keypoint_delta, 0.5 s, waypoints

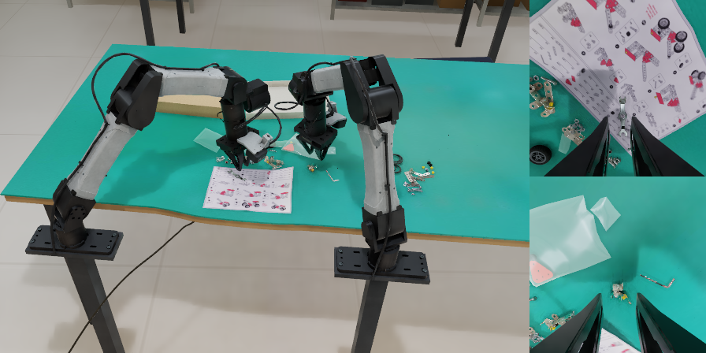R 142 871 1113, 11 99 13, 72 1 -69, 37. L -61 874 1068, 12 99 -11, -69 0 -73, 25. Camera 927, 0 65 76, 100 0 0

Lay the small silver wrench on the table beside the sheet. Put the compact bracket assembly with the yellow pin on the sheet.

R495538500511500496499498497 L503537491504499498497500493
